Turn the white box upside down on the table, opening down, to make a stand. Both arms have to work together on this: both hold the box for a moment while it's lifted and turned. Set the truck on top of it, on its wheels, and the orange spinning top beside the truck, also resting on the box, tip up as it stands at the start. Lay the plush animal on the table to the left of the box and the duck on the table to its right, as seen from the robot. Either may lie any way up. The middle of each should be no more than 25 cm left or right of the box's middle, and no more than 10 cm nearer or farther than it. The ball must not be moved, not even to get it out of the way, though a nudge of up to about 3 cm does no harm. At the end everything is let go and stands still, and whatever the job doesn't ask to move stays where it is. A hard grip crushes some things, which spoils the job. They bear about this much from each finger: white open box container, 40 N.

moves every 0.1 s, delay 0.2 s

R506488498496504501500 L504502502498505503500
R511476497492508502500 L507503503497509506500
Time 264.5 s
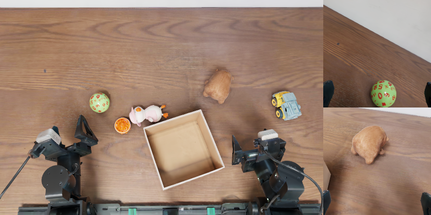C570 R563691299483539591598497519092 L438680304484514598588458520091

R517461496489511503478 L512505505495514509500
R521450497490514503478 L517504506495519511500
R519455499492513503489 L518503506495519510500
R519456499492513503481 L520500505496520511500
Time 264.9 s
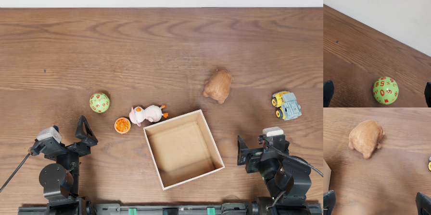C570 R566686297488549586599501514076 L438683305489518598591462517091

R521456498491515504481 L521497505497522512500
R519457499492514503490 L519492505499520511500
R519456500493514503488 L519489506499520512500
R521456498491514503489 L519487507500521512500
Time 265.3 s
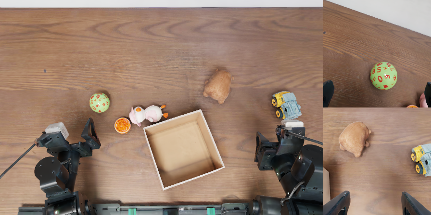C570 R571674295497560580600505501052 L442688306503527596595470505091

R520459499492514502495 L516486506501519512500
R520457500492513502500 L516487506501519512500
R520457499491514502500 L516487507501520513500
R520459501492513502500 L514488507501518512500
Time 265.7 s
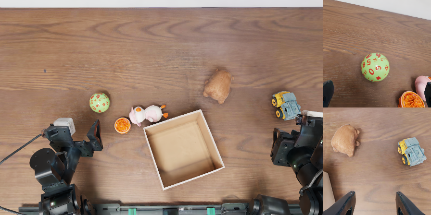C570 R576662293504570571599507487042 L446690307517534593597477490091

R514472503497509501500 L515490507500520513500
R509484502500506500500 L516491508499522514500
R505491501501504499500 L518492509499525515500
R505492501501503499500 L519492510500526515500
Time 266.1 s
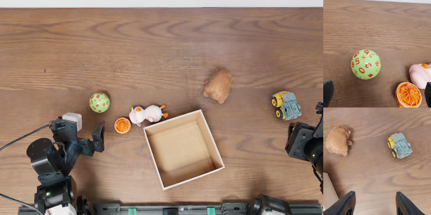C570 R580653292509577563597508477042 L450691309529542586596485475091

R504492501501503499500 L520492509500527516500
R503492502 L521492510500528516500
R503494501 L519491511502528516500
R502498501 L518492512502528515500
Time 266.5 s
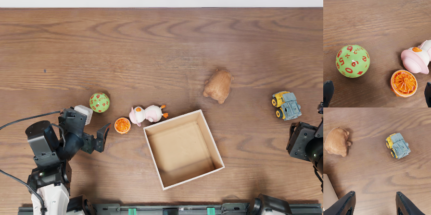C570 R581651292510577563597508475042 L454693310542554573589492455091

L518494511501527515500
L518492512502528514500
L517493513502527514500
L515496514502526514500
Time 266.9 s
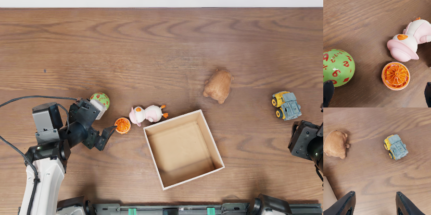C570 R582651293512576563596507473042 L460696311551566555575496434091

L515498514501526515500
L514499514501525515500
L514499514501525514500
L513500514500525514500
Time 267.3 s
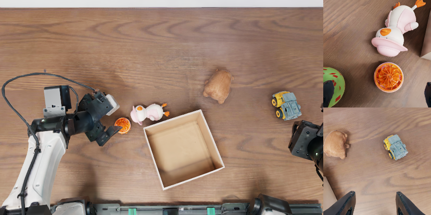C570 R582650293512576563596507473042 L465697313554576535556499417091

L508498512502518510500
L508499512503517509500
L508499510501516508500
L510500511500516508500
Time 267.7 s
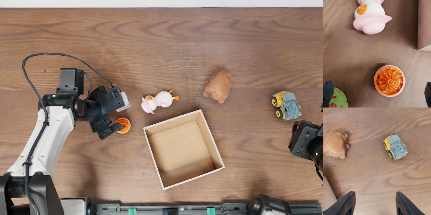C570 R582650293512576563596507473042 L468698315551584520537500407091

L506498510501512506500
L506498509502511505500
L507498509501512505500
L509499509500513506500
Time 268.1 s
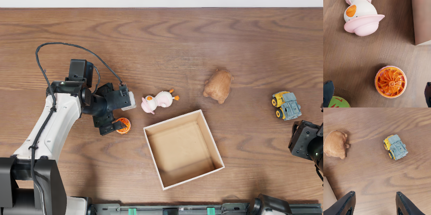C570 R582650293512576563596507473042 L470699316547588511524499403091

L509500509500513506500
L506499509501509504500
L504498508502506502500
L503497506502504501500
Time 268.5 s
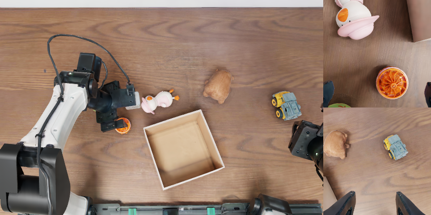C570 R582650293512576563596507473042 L472700317542591503514497401091

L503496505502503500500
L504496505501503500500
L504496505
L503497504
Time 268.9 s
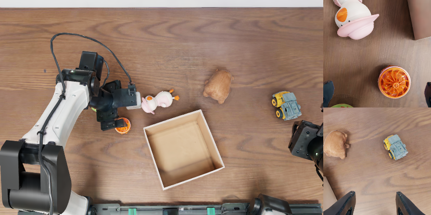C570 R582650293512576563596507473042 L472700318541591503511498401091

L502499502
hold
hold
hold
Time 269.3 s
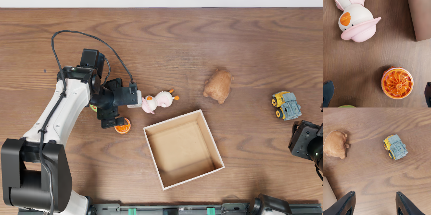C570 R582650293512576563596507473042 L473700319541591503509499400091

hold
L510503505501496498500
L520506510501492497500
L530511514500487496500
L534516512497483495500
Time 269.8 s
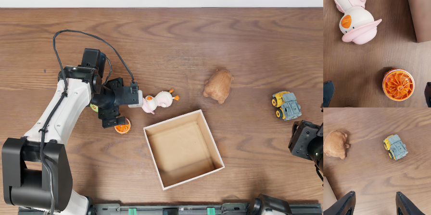C570 R582650293512576563596507473042 L475700320541591505509501400091

L525515505494484496500
L523518502492483497500
L526520507494481497500
L521519505494484497500
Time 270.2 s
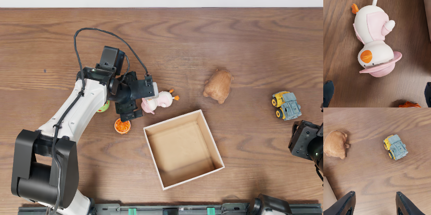C570 R582650293512576563596507473042 L486702327544589512519504402091

L518526502493484498500
L518531504494484499500
L513529501494487500500
L508532496493490501500
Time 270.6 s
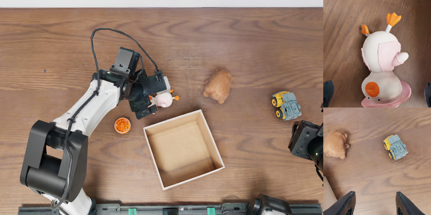C570 R582650293512576563596507473042 L495705332547587518530504405091

L505533499495492501500
L505532499496494501500
L503530495496496502500
L499522494496496502500
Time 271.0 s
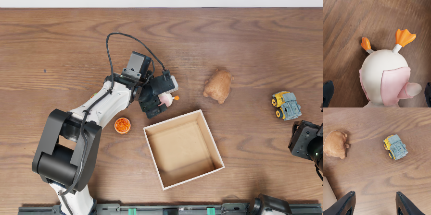C570 R582650293512576563596507473042 L501713334547586520537501407091

L497516495497497502500
L496512495498497501460
L496510496498497501460
L496509495498497501460
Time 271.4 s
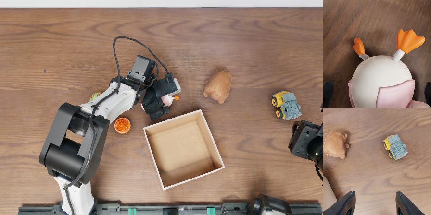C570 R582650293512576563596507473042 L502718334546587518537500407081

L495509494498497502460
L495509494497497502460
L495509494497497501460
L495509494498498501460
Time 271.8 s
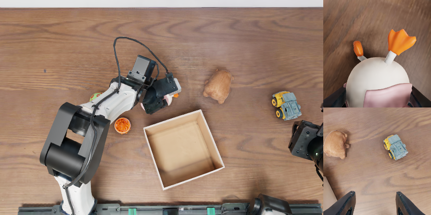C570 R582650293512576563596507473042 L503718334546587519538500407048

L495504494498498501490
L495500494497498502490
L495490494497498502490
L496480496
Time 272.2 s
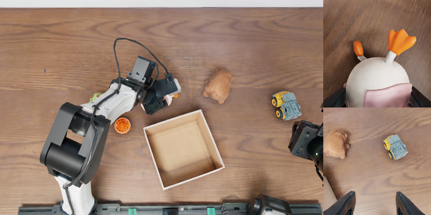C570 R582650293512576563596507473042 L503718334546587520538501408048

L496469497
L498460502
L502461508505499498490
L506463515509500496490
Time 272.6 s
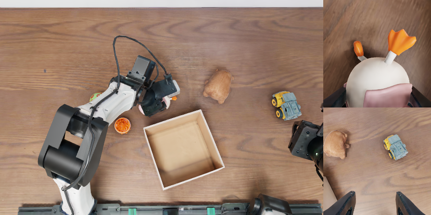C570 R582650293512576563596507473042 L500717330542590513540494408048

L506468515509500496490
L505472513507500496490
L505473513507500497490
L505473513507500496490
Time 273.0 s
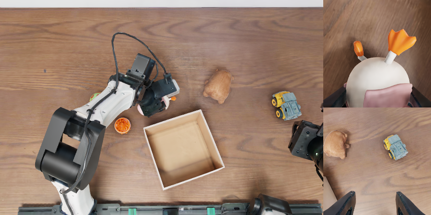C570 R582650293512576563596507473042 L500714329542590513540494409048

L505476511507500497490
L502485506504500498490
L501495503
hold
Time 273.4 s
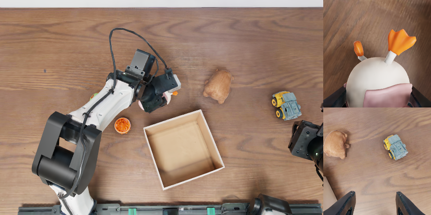C570 R582650293512576563596507473042 L501708332544588518540499408048

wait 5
L500502499
L500502499
L500502499
L500502499
L500502499
L500502499
hold
hold
hold
hold
L510491497
L520480495
L520480497
L524475499
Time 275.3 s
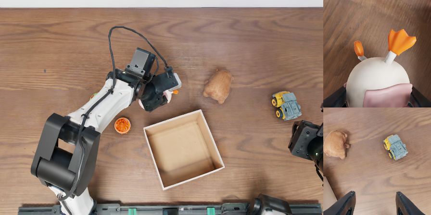C570 R582650293512576563596507473042 L502706332544588517540498408048

L523472498
L528466498
L533466497503499500490
L534469496503498500490
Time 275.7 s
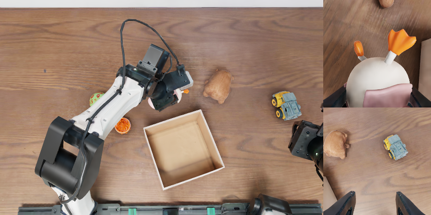C570 R582650293512576563596507473042 L511699330545588515539497408048

L534473496502498501490
L535481496501497501490
L537489497501497502490
L538496495500497503490
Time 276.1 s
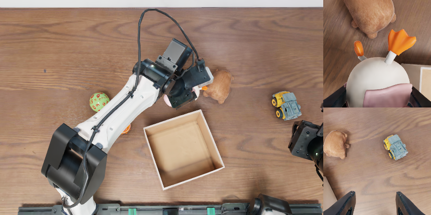C570 R582650293512576563596507473042 L523688328546587517537498407048

L539502494500497503490
L540504495500496502490
L538507495500496502490
L537513496501496502490
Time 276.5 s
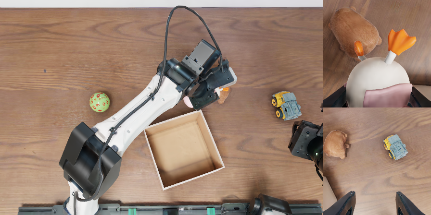C570 R582650293512576563596507473042 L537685325546587517537498407048

L537517496501496503490
L537520496501497503490
L535524497501497502490
L532528497502497502490
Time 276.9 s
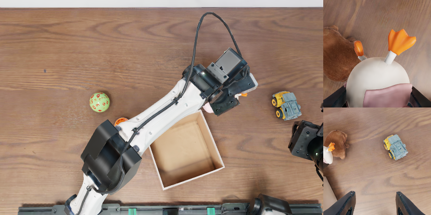C570 R582650293512576563596507473042 L550688322546587516537498407048

L532531498502497501490
L530533499502497501490
L529535498502497501490
L526534499502497502490
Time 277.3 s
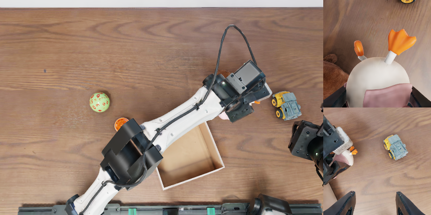C570 R582650293512576563596507473042 L562697320545588516538497407048

L522535500502497502490
L520535501503498501490
L512530502503498501490
L506525502502498501490
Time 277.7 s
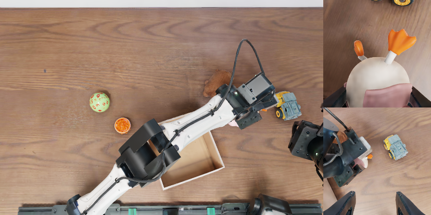C570 R582650293512576563596507473042 L570708318545588515538497408048

L502519503502498502490
L499519502502498502490
L497520501501499503490
L495520499501499504490
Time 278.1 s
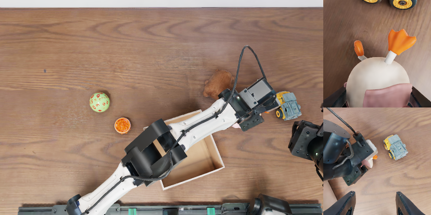C570 R582650293512576563596507473042 L573712319547587517538497408048

L494520498500499505490
L494520498500499505490
L494519498500499504536
L494518499501499504536
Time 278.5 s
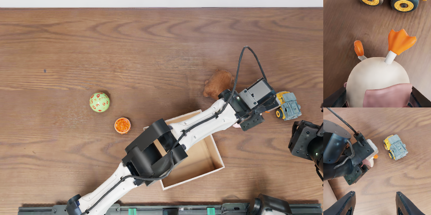C570 R582650293512576563596507473042 L574713319547586517539497408048

L494517498501499504528
L494515498500499504500
L497511499500499503500
L498507499
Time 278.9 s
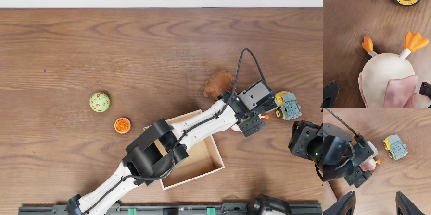C570 R582650293512576563596507473042 L573715319546587518539498408082

L499505500
L498494499
L496486498
L491472496
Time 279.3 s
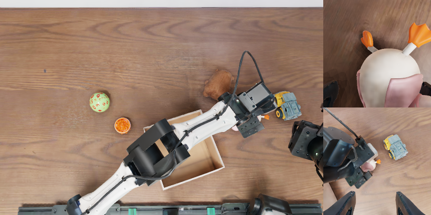C570 R582650293512576563596507473042 L572717319544588518540499408082

L487458494
L488447495502500497500
L486435496505498493500
R499500500 L479434494505497492500
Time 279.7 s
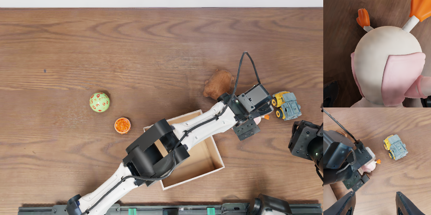C570 R582650293512576563596507473042 L568718316539591515540498408082

L473439492505496493500
L483452497504497494500
R497502501499499500500 L480458497504496494500
R495504501498498500500 L473462494504496495500
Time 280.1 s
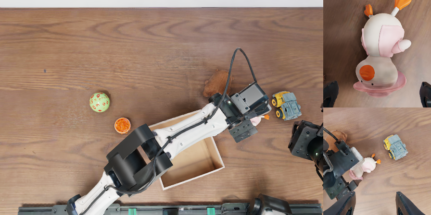C570 R582650293512576563596507473042 L562705312541589518542499409082

R495505501497498500500 L466460489504495495500
R497505500497499500500 L478459496505496494500
R495508501495499499500 L477459496505496493500
R491510502494497499500 L471465494504496494500
